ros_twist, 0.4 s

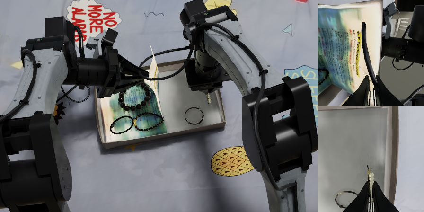R 411 -71 303, -3 -3 -100, 11 -99 3, 6. L 394 79 411, 11 -90 -42, 12 -41 91, 8. Camera 0 18 1122, 41 3 -91, -3 -100 -5

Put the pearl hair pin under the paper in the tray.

right_twist: {linear: {x: 0.000, y: 0.001, z: -0.018}, angular: {x: 0.01, y: 0.01, z: 0.03}}
right_gripper: {position: 0.001}
left_twist: {linear: {x: 0.000, y: 0.000, z: 0.000}, angular: {x: 0.00, y: 0.00, z: 0.00}}
left_gripper: {position: 0.003}
